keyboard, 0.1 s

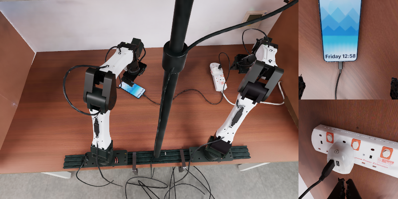R 461 763 642, -27 89 37, 4 39 -92, 0. L -83 754 567, 4 99 14, 55 -14 82, 87. Camera 881, -1 87 50, 100 1 0

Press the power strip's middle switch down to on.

esc
